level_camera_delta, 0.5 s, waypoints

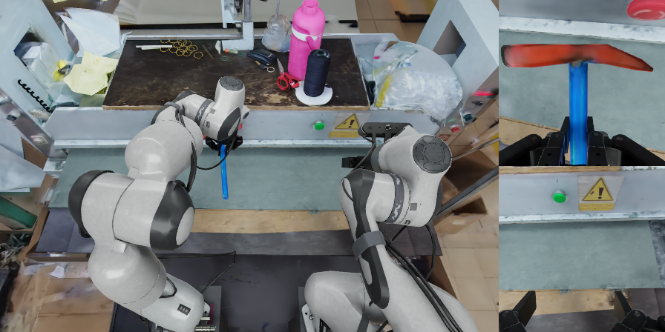R 317 759 456, 1 88 47, 100 1 -4, 88. L -119 940 626, -16 99 0, 98 16 10, 21. Camera 1203, -2 86 51, 100 2 0

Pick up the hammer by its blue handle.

L544560496503496497479
